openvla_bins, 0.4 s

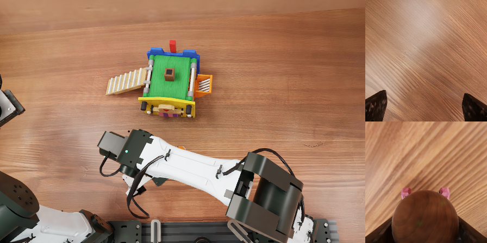R -53 116 733, 15 20 97, -63 -74 25, 48. L -454 -9 693, -13 13 98, 76 -62 18, 72. Camera 786, -4 -33 -94

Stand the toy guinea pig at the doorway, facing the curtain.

126 110 149 142 113 36 9 128 128 128 128 128 128 201
